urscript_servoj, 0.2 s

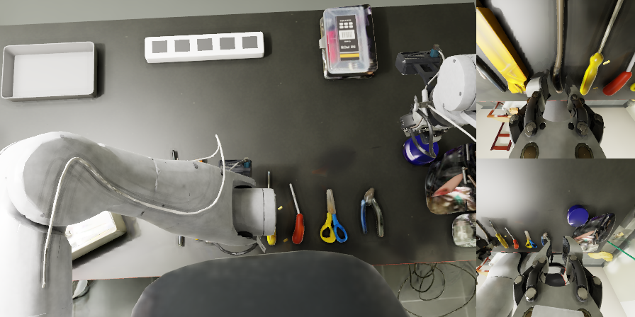R joints 58 -51 -77 -99 50 17 50, 400 -347 165, 0 0 -100, 3 -100 0, 20. L joints -17 -92 41 -102 -102 45 10, 252 -8 21, 0 0 -100, -4 -100 0, 28. Camera 199 5 969, 20 -1 -98, -6 -100 0
servoj([1.0090, -0.8863, -1.3439, -1.7351, 0.8735, 0.2900, 0.8724]) # right
rq_move(212) # right
servoj([-0.2930, -1.6086, 0.7201, -1.7851, -1.7759, 0.7876, 0.1668]) # left
rq_move(196) # left

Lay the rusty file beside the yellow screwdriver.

rq_move(210) # right
servoj([-0.2957, -1.6116, 0.7221, -1.7851, -1.7783, 0.7843, 0.1668]) # left
rq_move(195) # left
